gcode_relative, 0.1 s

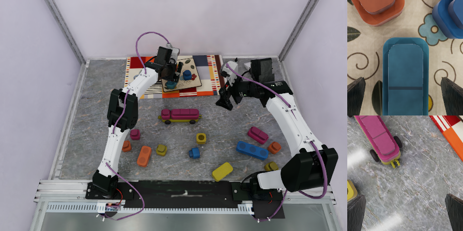R 328 -158 231, 41 71 -57, 86 -50 0, 74. L 570 50 61, 63 -31 -71, -39 -92 6, 68. Camera -167 8 951, 49 3 -87, 1 -100 -3

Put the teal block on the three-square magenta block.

T1 G91 G1 X0.0 Y0.0 Z0.0 A0.0 B0.0 C0.0 S74.2
T2 G91 G1 X0.0 Y-0.2 Z-0.5 A0.0 B0.0 C0.0 S67.2
